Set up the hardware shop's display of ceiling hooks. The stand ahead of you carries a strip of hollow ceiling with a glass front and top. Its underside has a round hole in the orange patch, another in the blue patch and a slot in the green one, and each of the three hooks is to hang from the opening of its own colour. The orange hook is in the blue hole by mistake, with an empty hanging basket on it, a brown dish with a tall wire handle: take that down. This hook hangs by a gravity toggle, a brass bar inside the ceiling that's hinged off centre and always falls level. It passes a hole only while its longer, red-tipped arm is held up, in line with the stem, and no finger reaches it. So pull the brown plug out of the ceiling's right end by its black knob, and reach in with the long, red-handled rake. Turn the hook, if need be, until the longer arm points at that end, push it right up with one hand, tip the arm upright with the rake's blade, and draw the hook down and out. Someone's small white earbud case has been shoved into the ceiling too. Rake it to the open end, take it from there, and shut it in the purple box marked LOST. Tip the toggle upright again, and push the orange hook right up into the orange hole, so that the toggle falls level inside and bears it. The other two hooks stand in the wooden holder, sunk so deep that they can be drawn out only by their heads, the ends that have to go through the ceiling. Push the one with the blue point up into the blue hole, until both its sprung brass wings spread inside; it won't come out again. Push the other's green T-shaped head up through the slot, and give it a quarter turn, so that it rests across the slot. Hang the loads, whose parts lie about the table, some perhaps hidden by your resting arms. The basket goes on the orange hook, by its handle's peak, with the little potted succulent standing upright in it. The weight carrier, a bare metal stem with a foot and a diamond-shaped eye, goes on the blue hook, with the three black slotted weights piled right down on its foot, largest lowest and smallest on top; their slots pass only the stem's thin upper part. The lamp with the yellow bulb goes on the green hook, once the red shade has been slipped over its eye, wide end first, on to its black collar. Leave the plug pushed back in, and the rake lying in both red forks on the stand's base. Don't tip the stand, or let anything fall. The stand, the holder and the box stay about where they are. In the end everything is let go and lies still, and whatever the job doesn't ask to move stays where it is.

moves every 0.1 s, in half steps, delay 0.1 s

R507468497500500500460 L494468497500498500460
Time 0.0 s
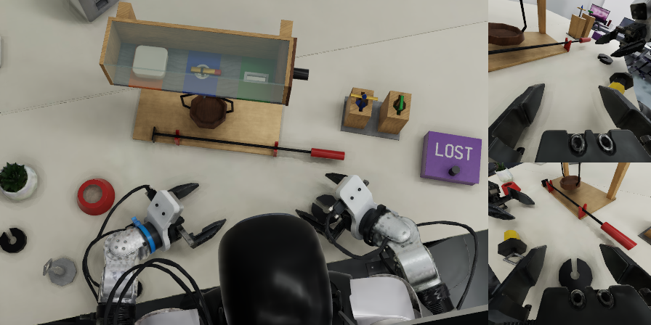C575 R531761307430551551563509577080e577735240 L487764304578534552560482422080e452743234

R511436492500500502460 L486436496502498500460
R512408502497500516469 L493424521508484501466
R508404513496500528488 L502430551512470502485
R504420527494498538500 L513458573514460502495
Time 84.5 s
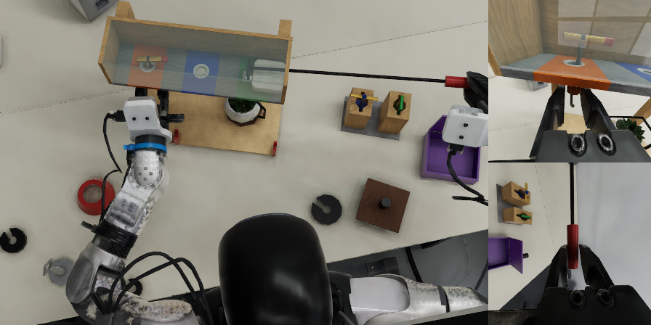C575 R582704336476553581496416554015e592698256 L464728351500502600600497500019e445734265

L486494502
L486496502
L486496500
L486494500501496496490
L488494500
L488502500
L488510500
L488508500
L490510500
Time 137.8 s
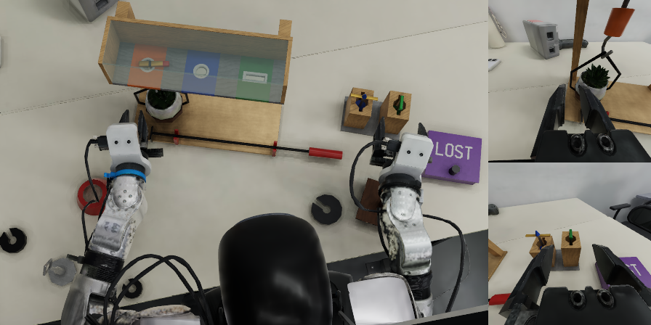C575 R568745334515528595599500485057e566745248 L454749342496528596600502503018e443736253

R494494501
R496496501
R496498501
hold
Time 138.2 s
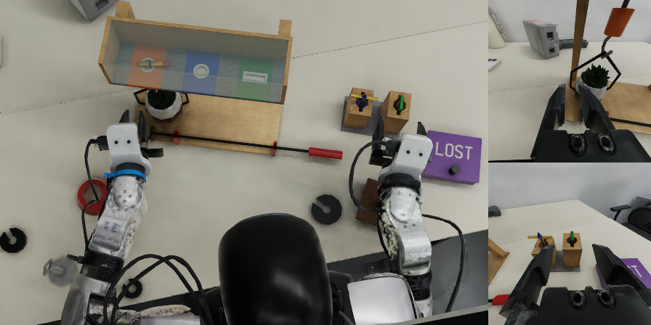C575 R568744334514527595599500485057e566745249 L454749342496528596600502503018e443736253

hold
R499502516500500500472
R503506531500500500472
R508512536498502500483
R509514522
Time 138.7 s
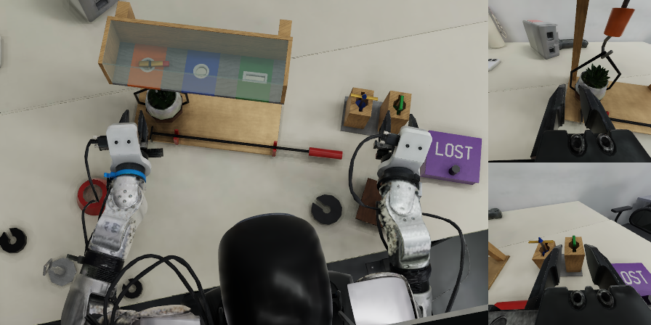C575 R568744338514527595599501485031e566745251 L454749342496528596600502503018e443736253

R505510517
R505508517
R505506519
R505506517
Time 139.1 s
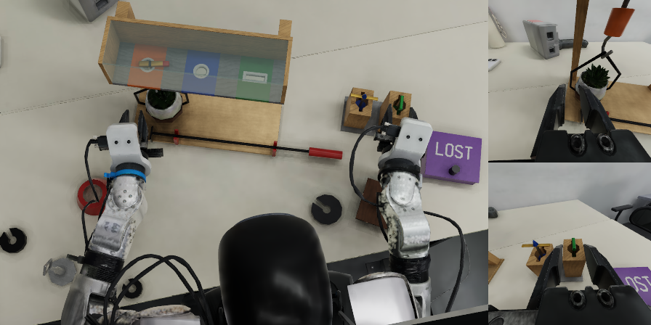C575 R569745341514527595599501485030e566746255 L454749342496528596600502503018e443736253

R503506517
R503504517500502498500
R504504515
R502502511
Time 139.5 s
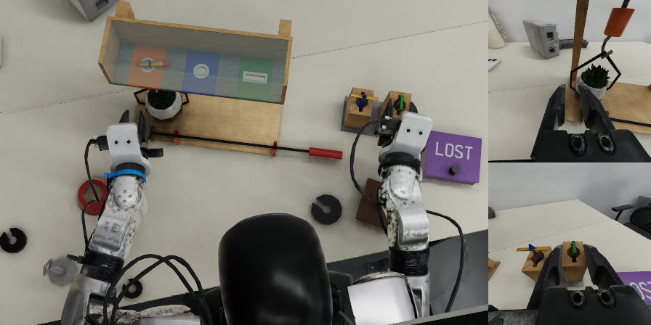C575 R569746344515528595599501484030e566746257 L454749342496528596600502503018e443736253

R503502505
R502500502
hold
hold
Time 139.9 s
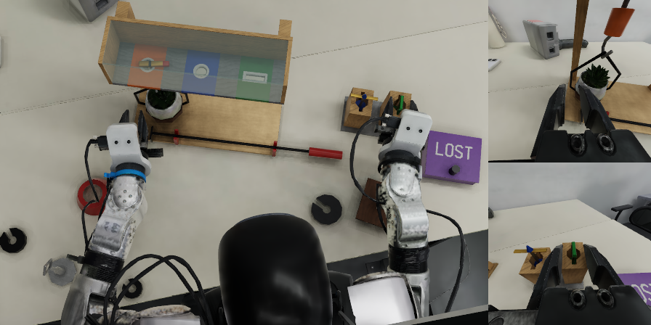C575 R569746345515528595599501484030e566746258 L454749342496528596600502503018e443736253

hold
R500498502500500500470
R500498502500500500470
R500498502500500500483
R500500500500500500494
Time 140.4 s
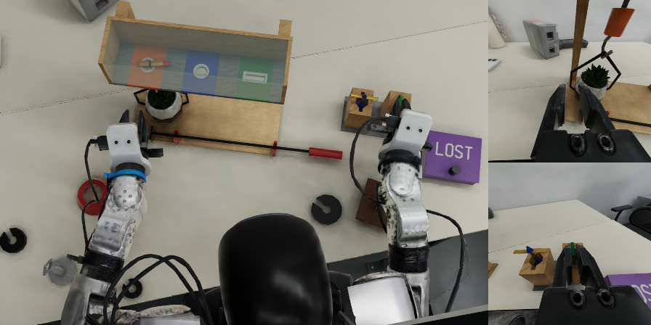C575 R569746345515527595599500484005e566746258 L454749342496528596600502503018e443736253

R500500500500500500494
R500500500500500500494
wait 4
R500478500
R500458500
R500440500
R498438498
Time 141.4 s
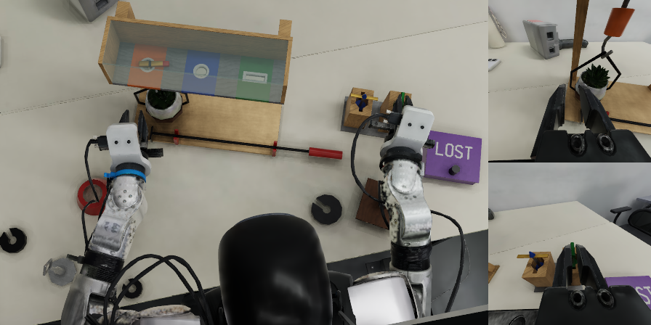C575 R570742345516527595599499484005e567745260 L454749342496528596600502503018e443736253

R498440498
R499440496
R499438496
R499432496
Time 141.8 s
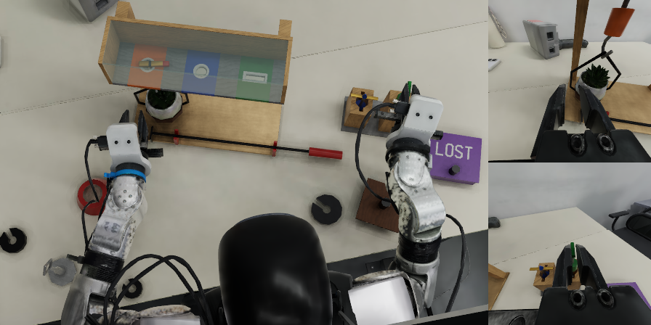C575 R570731345516527595599500484005e568743267 L454749342496528596600502503018e443736253

R499432496
R501434494498498500495
R501462494e506476537
R501490496e511488510
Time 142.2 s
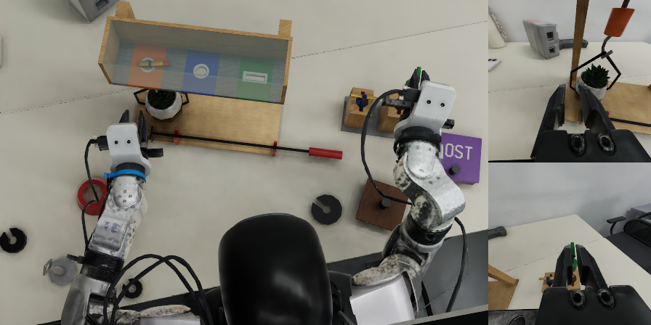C575 R570717345516525596599500484005e568739278 L454749342496528596600502503018e443736253

R498508498
R494506501
R494504501
R496504501
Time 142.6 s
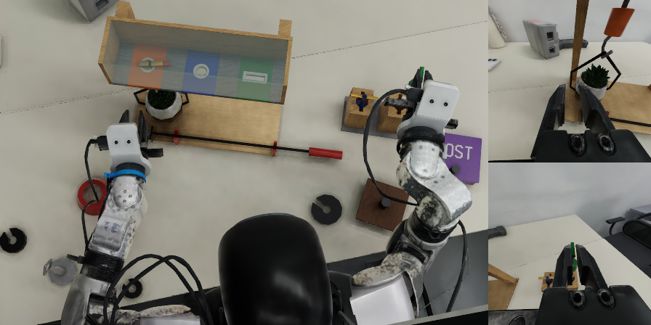C575 R570717345516526595599499484005e569737279 L454749342496528596600502503018e443736253

R496504501
R496504501
R496504501
R496504501
R496504501
R496504501
R496504501
R498504502
R498504502
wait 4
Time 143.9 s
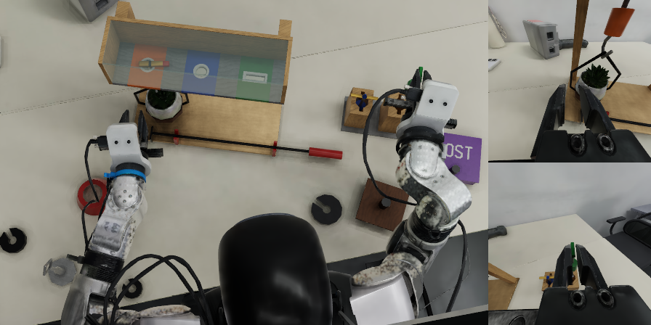C575 R570717345515526595599500484005e569737279 L454749342496528596600502503018e443736253

hold
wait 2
R475502492500490500495 L523490483504506499510
R450506484500478498495 L546480465511510498510
R448504484500478498495 L548476467512510498506
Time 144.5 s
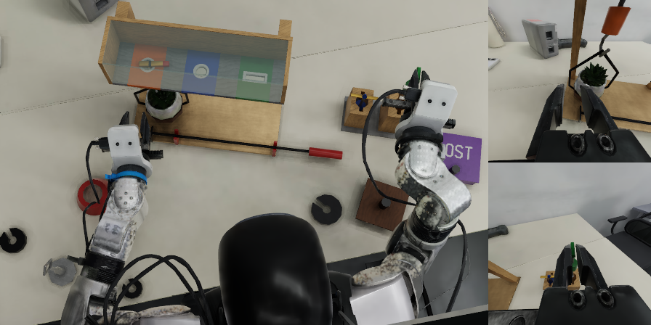C575 R568718344513527596599500487005e569738279 L455749340498528596600502502024e443736252

R446504483500476498495e517500480 L552468468514510500500
R440506482500474500495e524496477 L559470463514510500500
R430504481500470500495 L568468452514512500500
R443498487502476502495 L552474466512510500500
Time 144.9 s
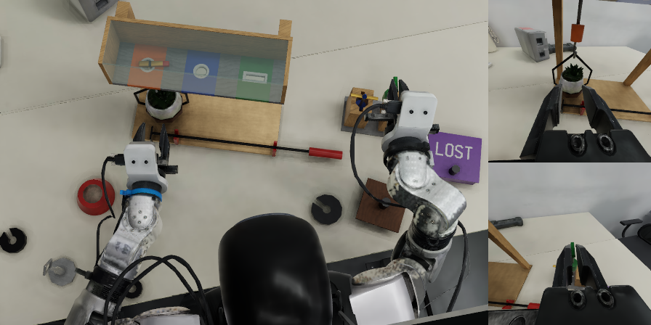C575 R559719341499528596600498501005e571738275 L464745333504522598600501496028e443737247

R448500486502478500495 L552474464512510498500
R444502483502476500495e515498484 L557474459514512498500
R435506477502470500495e515498482 L569470450516514499500
R450502484502478502495 L554474464512510500500
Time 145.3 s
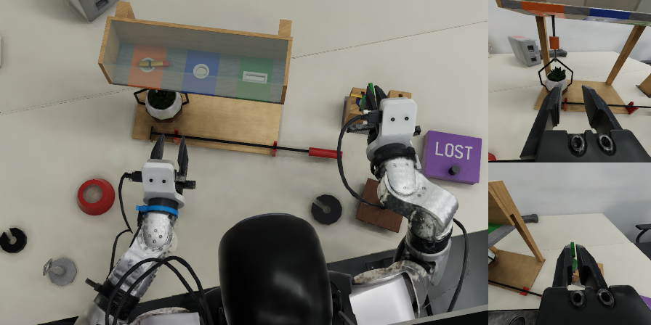C575 R550720339486528595599498515005e571738274 L473741326510514598600500490028e444738243

R448500484501478504495 L554476464512510498500
R444502483502476502495 L560478457511512498500
R432504479502470500495 L569476448512514498500
R452500484502478500495e502498500 L553478460510510500500
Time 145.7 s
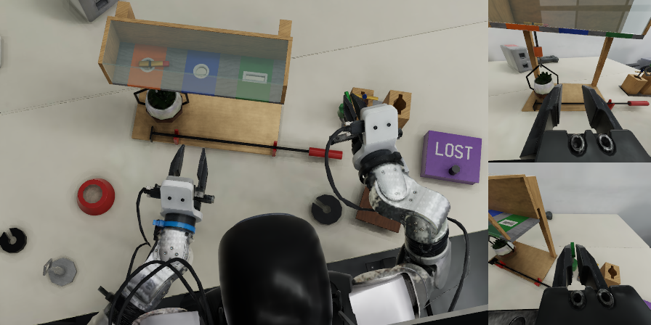C575 R540721336472528592596500530005e572738273 L482736320515507599599501484028e446739240

R448502484502478500495e502498502 L550480464511510498500
R434502479502472500495 L551482462511510498500e505504497
R432506479500472502495 L548484463509510497500e504504499
R434504479502470500495 L532490475504508499500
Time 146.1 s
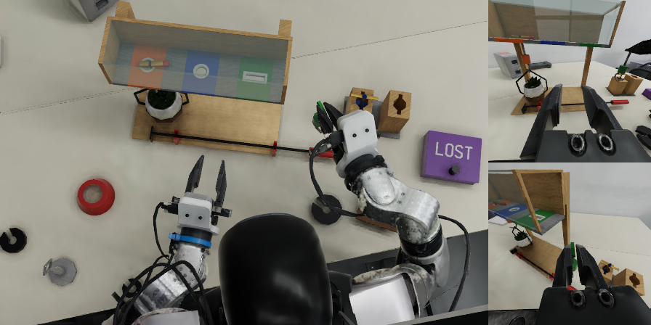C575 R530722333457528586590500544005e572738273 L490733314520501598598502480028e447740238

R429504478502468500495 L516496486
R436502480502472500495 L509500493
R432504479502470500495 L507500495
R427506476502468500495 L507500495
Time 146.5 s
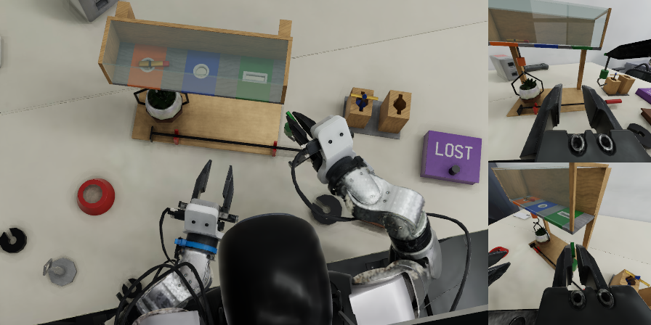C575 R518724329442528577580500560005e569739276 L492732313522499598598502478028e447740239

R434504481502472500495 L507500495
R440506482502474500495e491496517 L507502495
R446506485500476500495e493494517 L507502495
R448504486502478502495 L505500497
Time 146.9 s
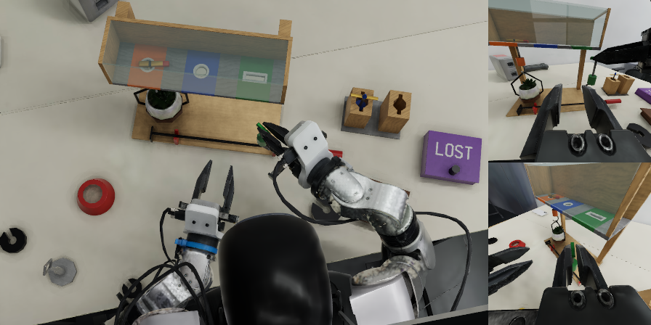C575 R507725325430528565568499574005e567739278 L492732312522499597597502478028e447740239

R455500489502482502495 L505500497e495496507
R473498494502490502495 L505500497e492496509
R478496497502492502495 L505502495
R480496497502492502495 L505504495
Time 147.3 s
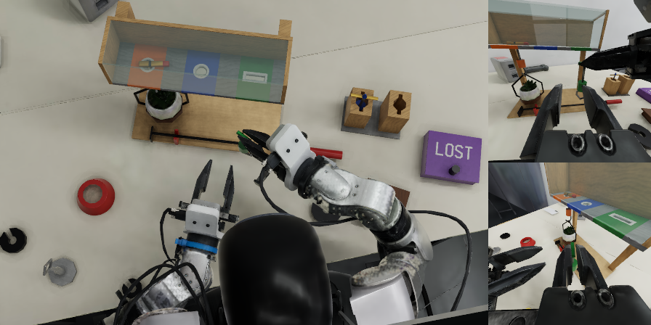C575 R500727323423529557560500580005e565739280 L492731312522498597597503478028e446740240

R478494497502492502495 L505504497
R480494499502492502495 L505504497
R482494499502494502495e498492512 L505504497
R484494499502494500495 L505504497
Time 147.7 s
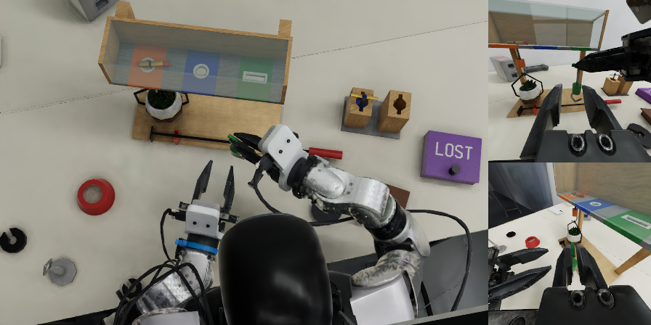C575 R497727322420529553555500583005e564738281 L492731312522498597597503478028e446739240

R482494497502494502495 L505504497
R485492495501494504495 L505504497
R492492499 L504504499
R497490504 L502502498e495496507
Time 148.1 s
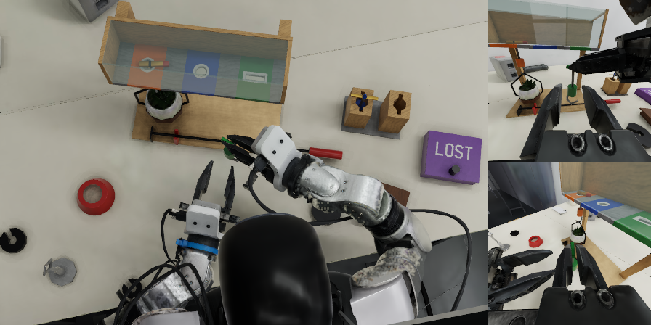C575 R494728321418529549552501586005e564738283 L493732312523499597597502477028e446739240

R499492504 Le495496507
R499492504
R499490504
R499492504
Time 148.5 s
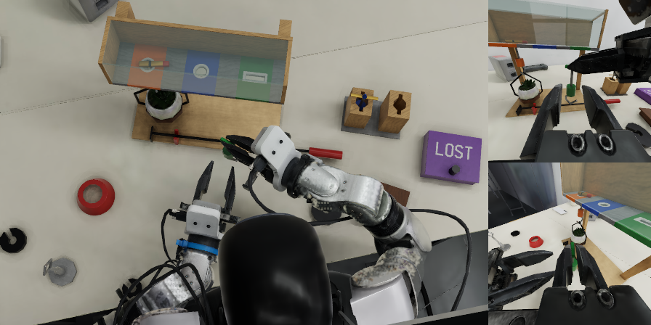C575 R494728321418529549551501586005e564738283 L493732312523499597597502477028e445739240

R499492504
R499492504
R501490506
R501490506
R501490504
R499490504
R499490504
R499490504
R499490504
R499490504
R501490504
R501492504
R502494502
hold
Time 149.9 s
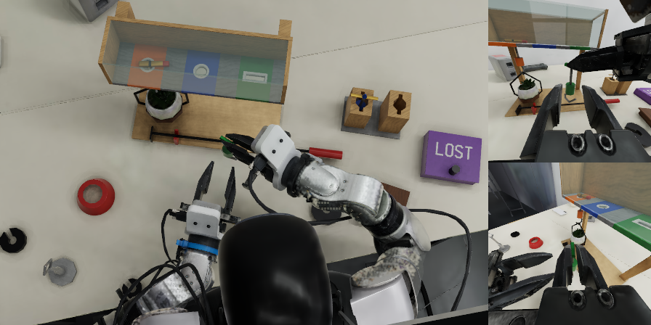C575 R494727321418528550552500586005e564738283 L493732312523499597597501477028e446739241

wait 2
L504502513500498500500
L506504527
L504506523
L502508523498496502500
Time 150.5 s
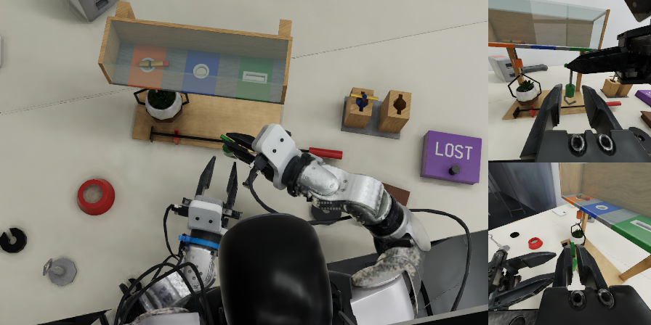C575 R494726321418527550552500585005e564738283 L494732314522498597598501478028e447740243

L502504523
L504504525
L501504516500496500500
L502502514
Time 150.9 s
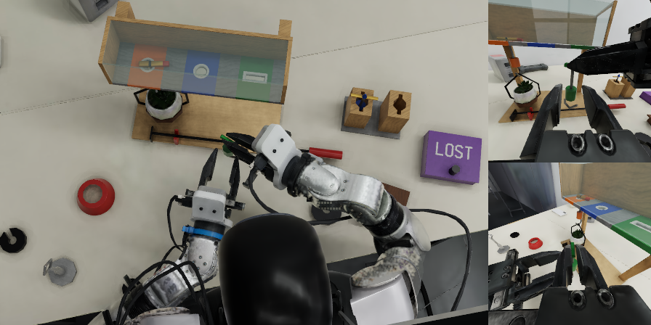C575 R494726321418527550552500585005e564738283 L494733318521499598598501479028e449742246

L502500514
L503502517
L503502519500498500500
L501500516
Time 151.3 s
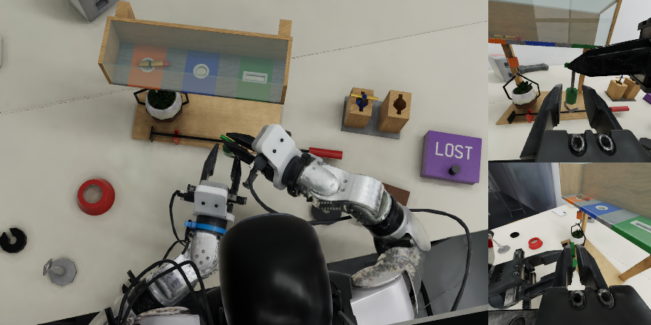C575 R494726321418527550552500585005e564738283 L495733320519499598598501481028e450743248

L500500510
L499498506
L499498504
L500496502
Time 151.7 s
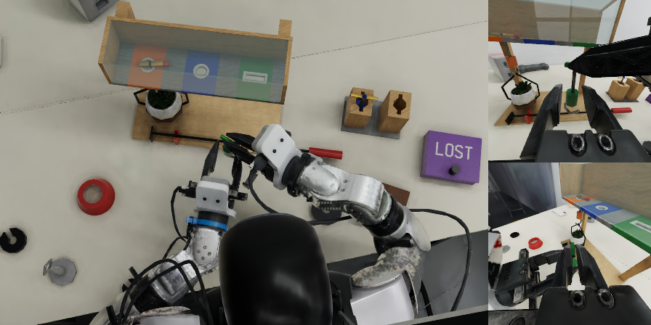C575 R494726321418527550552500585005e564738283 L495734322519500598598501481028e451743249

L500496502
L500494502
L500494502
L500494502
L500494502
L500494502
L500496502
L502496502
L502496502
L502496500502500500472
L500498500502498500472
L500498500500500500486
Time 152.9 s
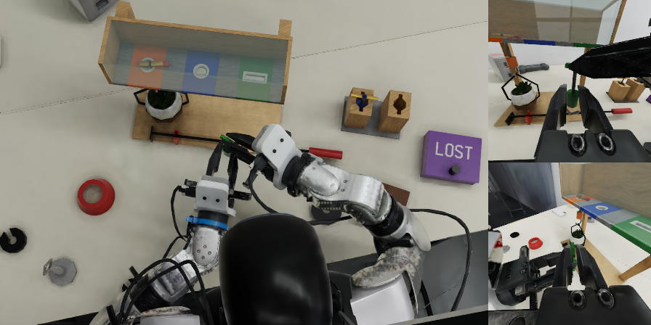C575 R494726321418527550552500585005e564738283 L495733322519499598598501481009e451744249

hold
hold
hold
hold
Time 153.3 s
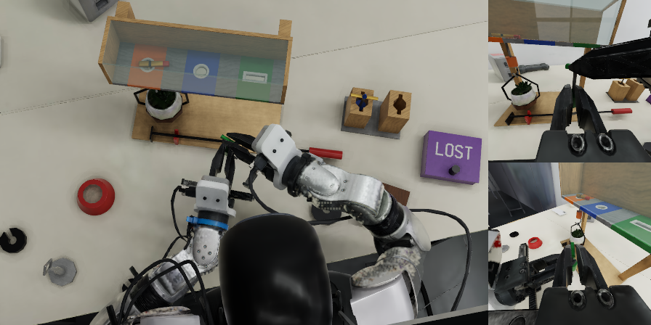C575 R494727321418528550552500585005e564738283 L495733322519499598598501481004e451744249

hold
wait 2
R498500500500500500529
R498500500500500500529
R500502500500500498521
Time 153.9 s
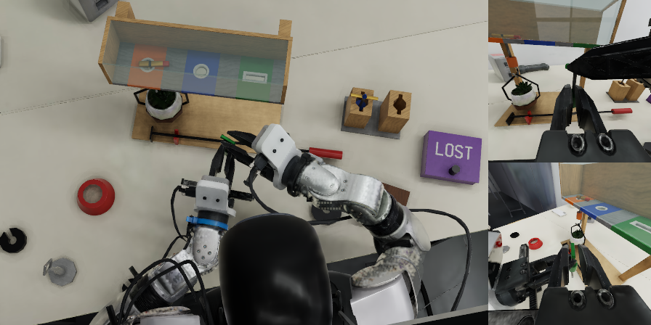C575 R494726321418527550552500585021e564738283 L495733322519499598598501481004e451744249

R500504500
R523500483500498498500
R544496468498494500500
R539502462497480504500
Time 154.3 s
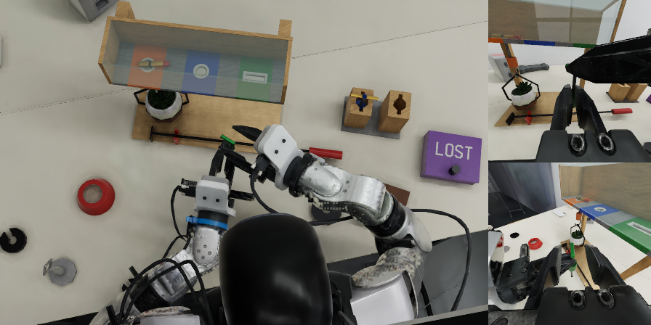C575 R496726320418527550552499585033e565737282 L495733322519499598598501481004e451743249

R516508466499468508500
R499514480500462512500 L499500494500512500497
R498522489502462511500 L496498485500524500496
R494528489500460510500 L494498477500536500497
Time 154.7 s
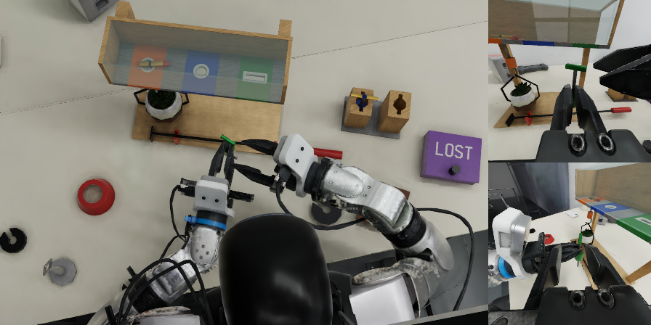C575 R499726315408522533535503594033e572736276 L495733321522500597597502478004e449742248

R494532487501460508500 L495494471500544498496
R494532487499460508500 L495494471501546496497
R496532485499460508500 L492494472501546496497
R494530485498460510500 L490494474501544496497
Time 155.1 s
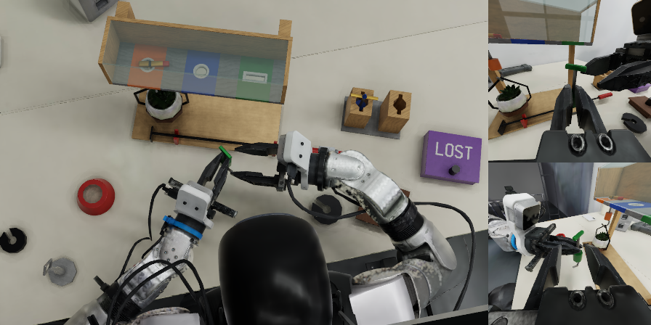C575 R497730312402515510510503599033e572737276 L494734316547501588588503453004e440734244

R494530485500460510500 L488494474500544498497
R494530485500458510500 L486496473500544498497
R496530485499460508500 L486496473500542498497
R500524490497474504500 L486498484498526498497
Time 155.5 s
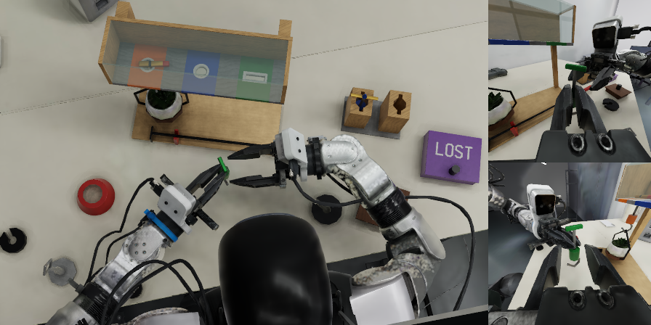C575 R496734310401507485485502599033e568737279 L493733311571501571571502429004e436726242

R501522492497478504500 L488498488498522498497
R499518492499478504500 L488500488500522498497
R497518491499476504500 L486500488500524500497
R499516492500482502500 L487500492500516500497
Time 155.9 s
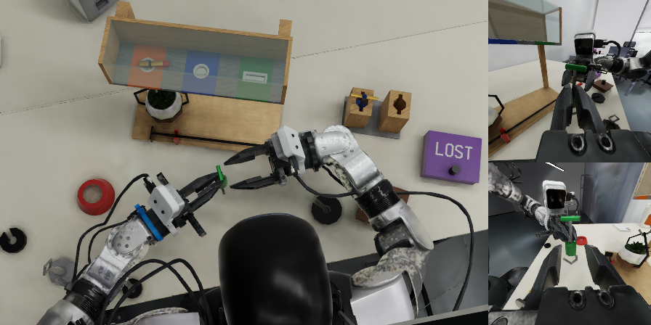C575 R495736308405503470470501595033e564738282 L493733308582500558558501418004e435724243

R499516492500482502500 L487498492500516502497
R499514492499480504500 L487498490500518500497
R499514494497482504500 L487498494500516500497
R502512498498490500500 L488498500500508500497
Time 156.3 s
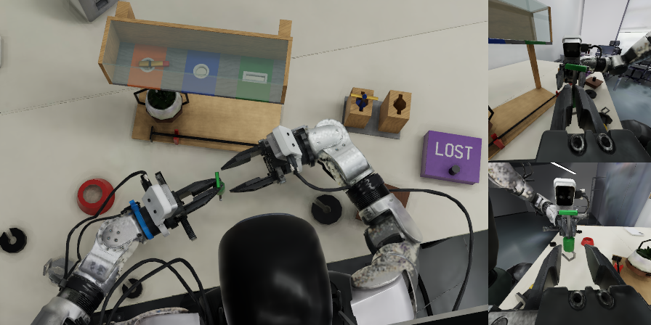C575 R495738307409500459459500591033e561738285 L492733305588500547547501412004e434723244

R502508498e505492507 L489500504
Re509492506 L491500505
L491498507
L493498507
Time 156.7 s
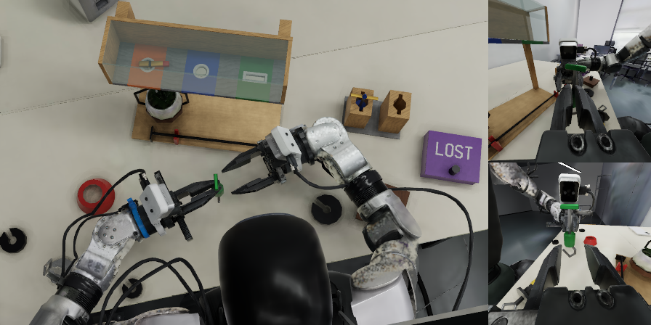C575 R495740307410501456456500590033e560737286 L492733305590500544544501410004e434723244

L493498507
R502496502 L493498507
L493498505
L493500505
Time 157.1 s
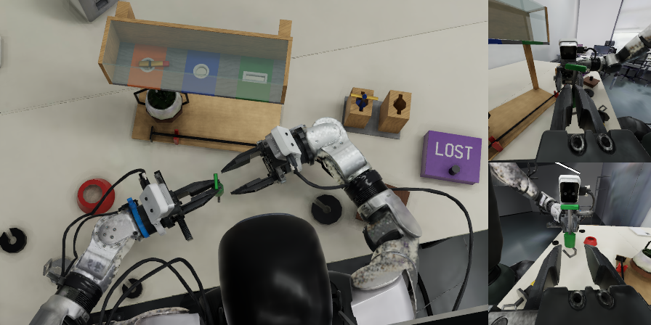C575 R495739307410501456456500590033e560737286 L491733305590500544544501410004e434723245

L493500505
L493500505
L493500505
L493500505
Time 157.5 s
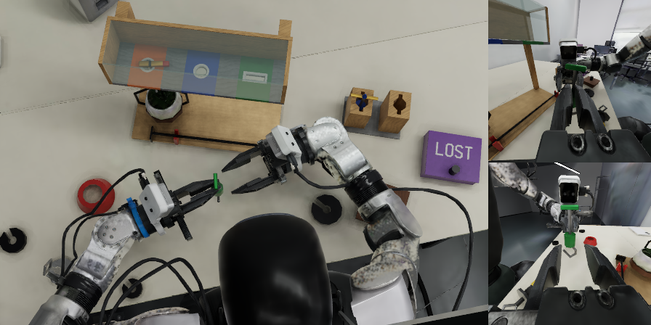C575 R495739307410500457457500590033e560737286 L491733305590500544544501410004e434723245

L493498505
L493498503
L495498503
L495500503
L495500503
L495500503
L495500503
L495500503
L495500503
L495500503
L496500501
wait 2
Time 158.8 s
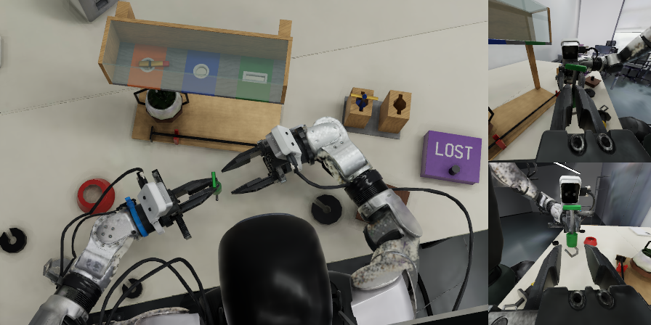C575 R495739307410500456456500590033e560737286 L491733305589500545545501411004e434722245

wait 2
R488502496500502502500
R479502491500504502500
R476502488
R483506489
R485508490500502498500
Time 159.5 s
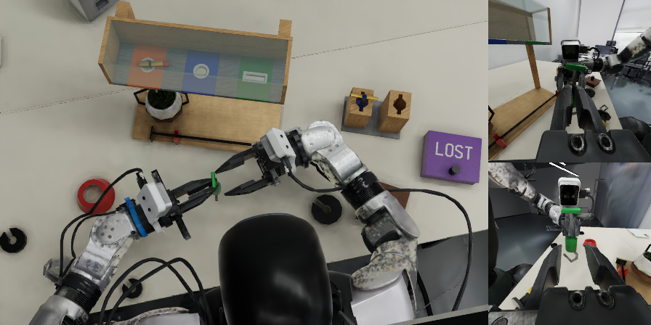C575 R492738306409499458458500591033e560737286 L490733305589500545545501411004e434722244

R487508490498504500500
R485508490
R483506489e502500500
R483508489500502498500e502498500
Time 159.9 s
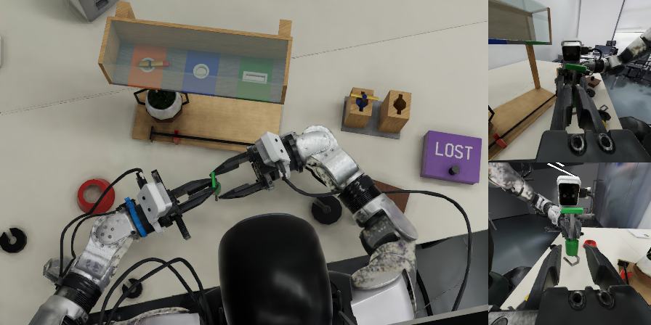C575 R490739305409498460460500591033e559738285 L490733305589500545545501411004e434722244

R489504492
R493498495
hold
hold
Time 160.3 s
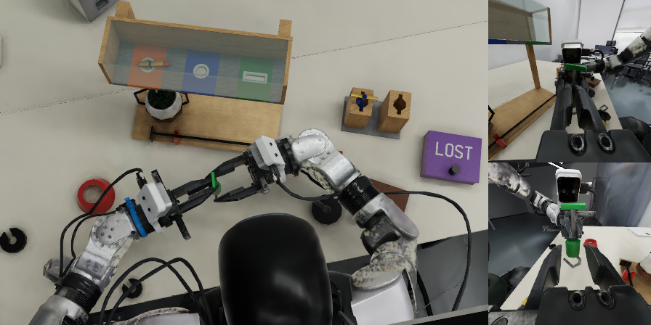C575 R488740304408500460460500592033e559738285 L490733305589500545545501411004e434722244

hold
hold
R500500500500500502467
R500500500500500502467
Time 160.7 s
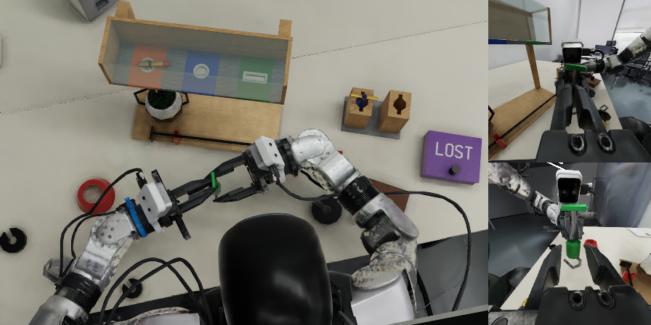C575 R488740304408499460460500592026e559738285 L490733305589500545545501411004e434722244

R500500500500500500480
R500502500500500500480
R500502500500500500480
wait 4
L502500500500500500526
L502500500500500500526
L502500500500500500519
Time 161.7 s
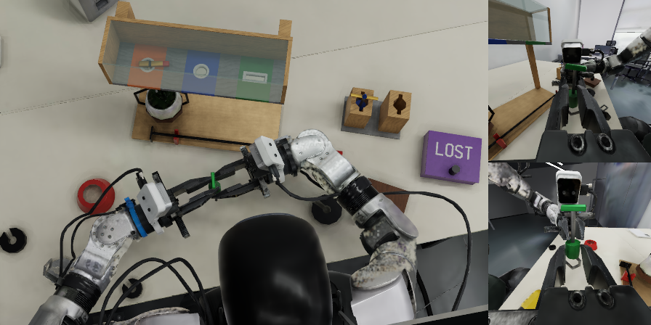C575 R488739304408499460460500592020e559738285 L490733305589500545545501411019e434722244

hold
hold
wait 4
L485500492
L470500485
